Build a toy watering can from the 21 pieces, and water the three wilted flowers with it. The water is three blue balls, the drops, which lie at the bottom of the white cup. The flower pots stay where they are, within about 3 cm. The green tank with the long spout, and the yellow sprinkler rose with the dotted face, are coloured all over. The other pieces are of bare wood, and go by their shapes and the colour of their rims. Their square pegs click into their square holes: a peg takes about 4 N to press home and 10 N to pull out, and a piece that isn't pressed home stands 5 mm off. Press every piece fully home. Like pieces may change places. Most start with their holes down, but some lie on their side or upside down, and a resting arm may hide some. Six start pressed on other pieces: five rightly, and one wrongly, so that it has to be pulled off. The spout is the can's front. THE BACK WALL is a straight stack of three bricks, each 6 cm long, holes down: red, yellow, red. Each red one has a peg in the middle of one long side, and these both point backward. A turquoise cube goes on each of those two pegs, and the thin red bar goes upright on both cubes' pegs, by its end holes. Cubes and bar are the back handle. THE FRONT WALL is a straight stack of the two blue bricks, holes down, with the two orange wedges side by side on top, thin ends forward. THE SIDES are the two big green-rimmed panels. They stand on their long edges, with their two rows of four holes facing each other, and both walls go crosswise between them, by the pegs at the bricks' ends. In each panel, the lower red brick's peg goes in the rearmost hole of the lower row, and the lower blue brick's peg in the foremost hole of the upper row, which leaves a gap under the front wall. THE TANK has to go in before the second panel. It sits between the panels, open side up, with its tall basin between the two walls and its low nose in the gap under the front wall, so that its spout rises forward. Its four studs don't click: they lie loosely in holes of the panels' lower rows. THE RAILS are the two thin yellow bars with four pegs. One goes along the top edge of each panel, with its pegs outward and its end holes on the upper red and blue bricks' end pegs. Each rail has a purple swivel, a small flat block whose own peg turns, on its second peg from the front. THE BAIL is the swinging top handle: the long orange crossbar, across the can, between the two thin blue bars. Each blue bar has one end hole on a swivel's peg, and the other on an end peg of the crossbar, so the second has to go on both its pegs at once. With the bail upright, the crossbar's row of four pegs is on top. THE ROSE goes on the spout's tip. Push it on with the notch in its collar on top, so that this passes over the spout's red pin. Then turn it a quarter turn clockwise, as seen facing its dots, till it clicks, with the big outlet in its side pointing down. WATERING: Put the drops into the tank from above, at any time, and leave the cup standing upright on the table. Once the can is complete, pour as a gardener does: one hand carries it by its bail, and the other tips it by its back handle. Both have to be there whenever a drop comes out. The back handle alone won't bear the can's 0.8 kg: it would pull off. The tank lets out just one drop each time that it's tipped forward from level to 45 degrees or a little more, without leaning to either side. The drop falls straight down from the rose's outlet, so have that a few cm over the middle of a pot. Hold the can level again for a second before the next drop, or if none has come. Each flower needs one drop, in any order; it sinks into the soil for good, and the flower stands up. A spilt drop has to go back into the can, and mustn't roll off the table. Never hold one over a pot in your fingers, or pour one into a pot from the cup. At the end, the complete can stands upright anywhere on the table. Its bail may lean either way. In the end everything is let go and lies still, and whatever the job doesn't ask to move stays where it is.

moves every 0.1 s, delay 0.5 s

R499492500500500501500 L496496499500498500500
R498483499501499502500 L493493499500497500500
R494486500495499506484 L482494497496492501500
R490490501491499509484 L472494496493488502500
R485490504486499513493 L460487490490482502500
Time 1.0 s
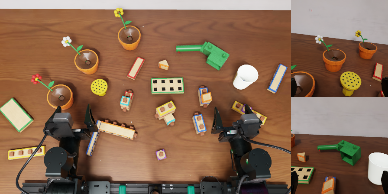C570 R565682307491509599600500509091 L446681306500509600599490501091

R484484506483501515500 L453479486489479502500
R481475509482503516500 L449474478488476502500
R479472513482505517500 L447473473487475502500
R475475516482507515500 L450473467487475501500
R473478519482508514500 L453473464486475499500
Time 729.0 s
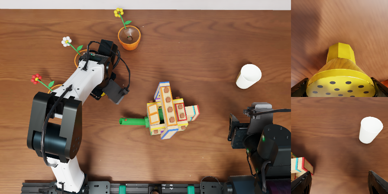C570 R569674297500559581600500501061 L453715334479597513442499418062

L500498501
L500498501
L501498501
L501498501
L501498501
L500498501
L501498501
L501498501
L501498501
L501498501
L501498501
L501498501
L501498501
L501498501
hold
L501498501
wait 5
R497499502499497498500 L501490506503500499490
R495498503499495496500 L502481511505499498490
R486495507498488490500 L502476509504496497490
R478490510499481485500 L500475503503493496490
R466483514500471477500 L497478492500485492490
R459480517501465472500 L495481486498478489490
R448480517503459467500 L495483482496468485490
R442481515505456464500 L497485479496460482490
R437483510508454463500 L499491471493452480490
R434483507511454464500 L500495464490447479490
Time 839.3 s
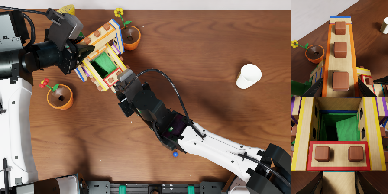C570 R477675324439536571576500566032 L463641334567551554564497423031

R500502498 L501487494505499502490
R500503498 L500490496504499501490
R500503499 L499495499
R500502499 L498499502
R499501498 L496503504
R498500498 L496503505
R498501498 L496503505
R499497498 L496503505
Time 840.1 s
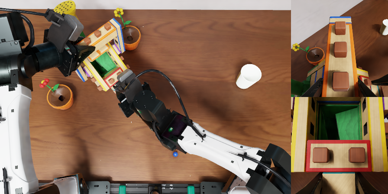C570 R478675324439536571576499565032 L464638332567549555564499423031

R499495497 L496503505
R499491497 L496503505
R499487496 L496503505
R499482496 L496503505
R499480496 L496503504
R498480497500499503500 L495504504
R498479497501498503500 L495504505
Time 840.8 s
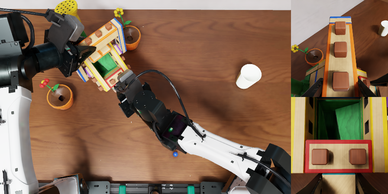C570 R478676324440537571576498565032 L465637331568549555564499423031

R498477497501498503500 L495504505501499503490
R497478497501498504500 L495504505501499503490
R497476497502498504500 L495504505501499503490
R497474497502498505500 L494504505501499503490
R497474497502498505500 L494504505501499503490
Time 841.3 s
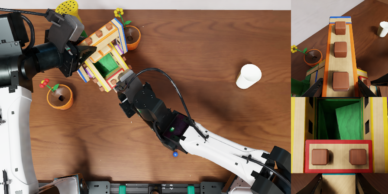C570 R479675323441539570576497565032 L465637331568548555563498423031

R496475497502498505500 L494505505501499503490
R496475498502498505500 L494505505501498504490
R496475498502498505500 L494505505501498504490
R495475498502498505500 L494505505501498504490
R495476498503498506500 L494505505501499503490
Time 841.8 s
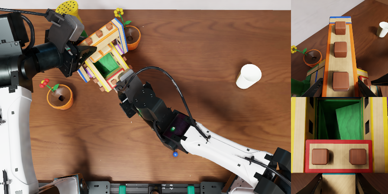C570 R480674323442541570576497565032 L466637331569548555563498422031

R495476498503498506500 L494505505501498503490
R496477498503498506500 L494505505501499503490
R496477497502498506500 L494505505500499503490
R496477497502498505500 L494505505500499503490
R495477497502498506500 L494505505500498503490
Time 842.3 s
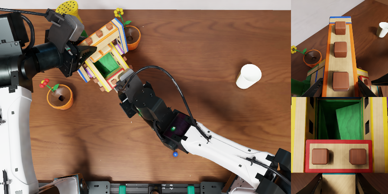C570 R480674323442542570576497565032 L466637331569548555563498422031

R495477497502498506500 L494505505500498503490
R495477497502498506500 L494505505500498503490
R495477497502498506500 L494505505500499503490
R495477497502498506500 L494505505500499503490
R495478497502498505500 L494505505500499503490
R495479498502498505500 L494505505500498503490
R495482499502498505500 L494505505500498503490
R495484499502498504500 L495506504499498503490
R495485498502498504500 L495506504
R495486499502498504500 L495505504
R495486499502499504500 L496505503
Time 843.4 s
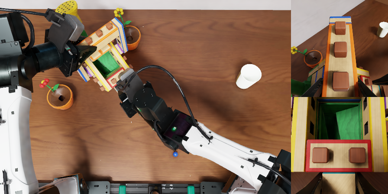C570 R480673323442541570576497565032 L466637331569548555563499422031

R495487499502499504500 L496505503
R496487499502499504500 L496505503
R496487500502499504500 L496505503
R496487500502499504500 L496505503
R496488500501499503500 L496505503
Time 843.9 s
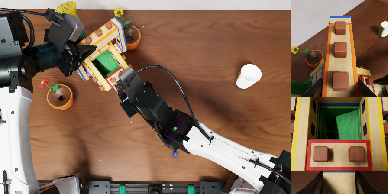C570 R480672322441540570576497565032 L465637331568548556563500423031

R496488499501499503500 L497504503
R496488499501499503500 L497504503
R497489499502499503500 L497504503
R497489500501499503500 L497504503
R497489500501499503534 L497504503
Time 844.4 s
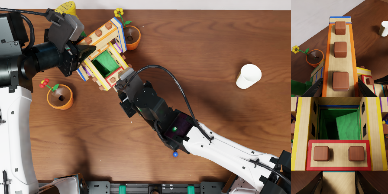C570 R480672322441540570576497565032 L465637332567548556564500423031

R496489499501499503534 L497504503
R496489499501498503516 L499503501
R495489498501498504500 L505501498499502497490
R494489498501497504500 L507498497500503496490
R494490498501497504500 L507497497500503496490
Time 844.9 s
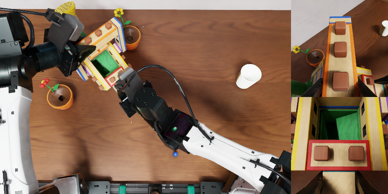C570 R480671322441540570576497565041 L465637332567549556564501423031

R494490498501497504500 L507497497500503496490
R494490498501497504500 L507497497500503496490
R494490498501497504500 L507497497500503496490
R494490498501497503500 L507497497499503496490
R495492497500497503500 L507497497499503496490
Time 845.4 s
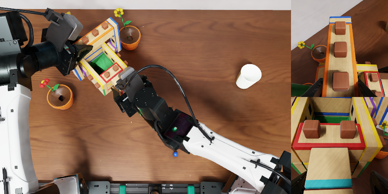C570 R480671323442540571576497564065 L462639333563552558566503425031

R496493498500498502500 L507497497499502496490
R496493498 L507496497500502495490
R496494498 L507497497500502495490
R495494498500498502500 L507497497499502495490
R495494498500498502500 L507497496499502495490
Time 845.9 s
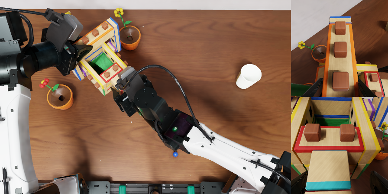C570 R480670323442539571577497564065 L462639333563552558566504425031

R496496498 L507497496499502495490
R497497498 L507497496499502495490
R497497498 L507497496499502495490
R497497498 L507497496499502495490
R497497498 L507497496499502496490
R497497498 L506498497499502496490
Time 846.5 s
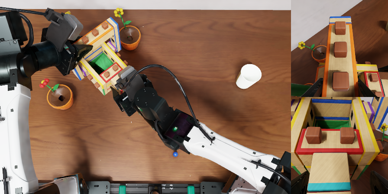C570 R480669323441538572577497564065 L462639333563552558566504425031

R497497499 L505498497499502497490
R498497499 L505499497
R498498500 L504499498
L504499498
L504499498
R503507498499500499500 L504499498
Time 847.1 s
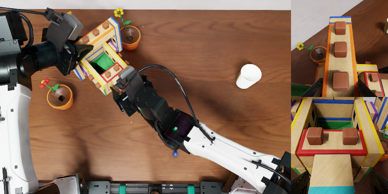C570 R479669323441538571576497565065 L463638333565551557565502424031

R506514495497500497500 L504499498
R509513492498501497500 L504499498
R512511490498501497500 L503500498
R516510486498501497500 L502500499
R518508481498501497500
R520507476497500496500
R522507474497501496500
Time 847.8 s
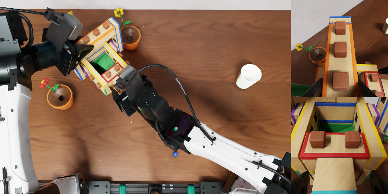C570 R479668323440537571576498565065 L463638333565550557565502424031

R523515474495501493500
R523525475493500491500
R521541476488499486500
R519552476484498482500
R519560475480497479485
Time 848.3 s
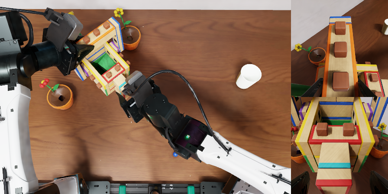C570 R486665315440538570575498566065 L463638333566550556564501424031

R520562475478496478484
R524562471475496477492
R527562468473497476500
R532554464473498477500
R536548463473500477500
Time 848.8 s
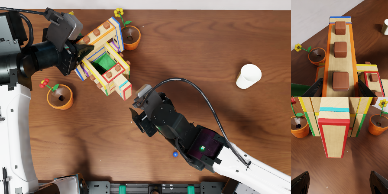C570 R495674306447557563574495567061 L464638333566550556564501424031

R538539463473501478500
R537534464474502479500
R530527469478502483500
R525523474482502486500
R517519482487502490500
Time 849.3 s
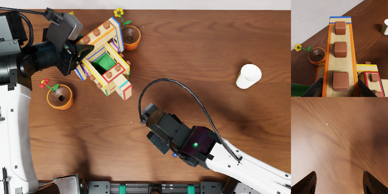C570 R512699288475592531569494573050 L464638333566550556564501424031

R513518487491502492500
R510516491493502494500
R511515492494502495500
R511514492495501495500
R511514493495501494500
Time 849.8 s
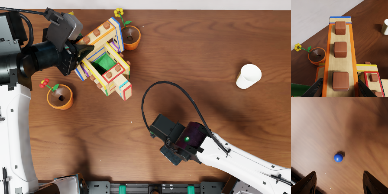C570 R524707277496600506569498573050 L464638333566550556564501424031

R511513493496501494500
R511513493496501494500
R511513493496501495500
R511513493496500495500
R511513493496500494500
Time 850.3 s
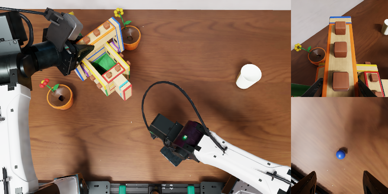C570 R525709275498600503570500572050 L464638333566550556564501424031

R510513493496500495500
R510512493496500495500
R510512493496500495500
R510512493496500495500
R510513493496500495500
R510512494496500495500
R509511495497500495500
R508509495497500496500
R508509496497500496500
R508509496497500496500
R508509495497500496500
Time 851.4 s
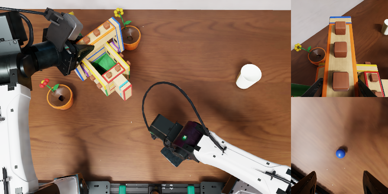C570 R525709275499600502570499571050 L464638333566550556564501424031

R508509495497500496500
R508509496497500496500
R508509496497500496500
R508509495497500496500
R507509495497500496500
R508509495497500496500
R508509496497500496500
R507511496497500496500
R507513496497500496500
R507520496497500496500
R507524497497500496500
R508529496497500496500
R508530496497500496500
R509529496497500496500
R509528496497500496500
R510525496497500496500
